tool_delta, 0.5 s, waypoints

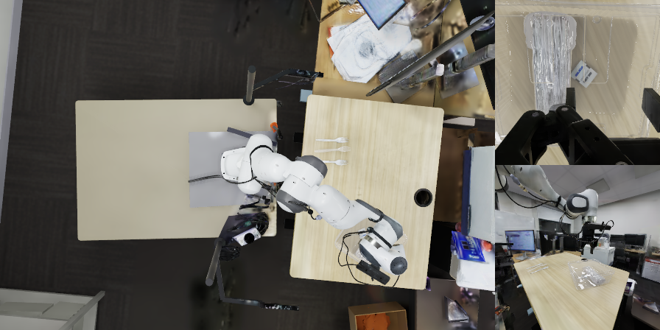R 577 1819 -369, 0 100 0, -85 0 52, 64. Camera 2023, 2 100 0, 100 -2 0

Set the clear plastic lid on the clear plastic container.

done
